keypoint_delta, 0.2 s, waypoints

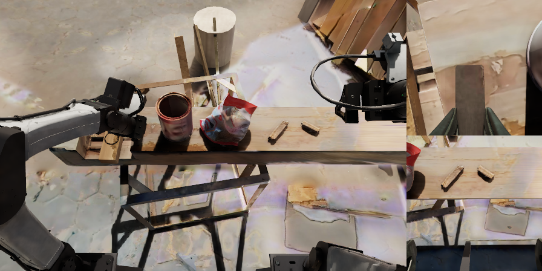R 313 384 281, 1 89 46, 100 -1 0, 98. L -213 656 405, 9 91 41, 98 -1 -20, 23. Camera 703, -1 87 50, 100 1 0

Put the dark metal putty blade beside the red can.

R500500500 L506521502474502501518502491
